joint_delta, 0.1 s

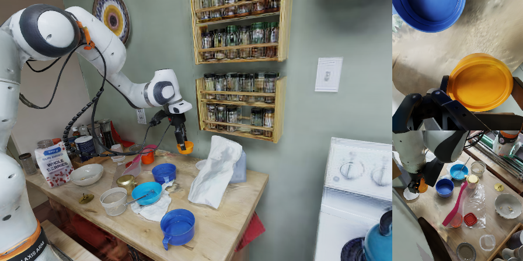R joints -1 21 -2 -113 -10 139 63, 631 -57 127, 7 -13 -99, 86 51 0, 77. Camera -69 -608 546, 77 53 -37, 54 -84 -8

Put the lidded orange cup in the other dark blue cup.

R502432508420493517476460
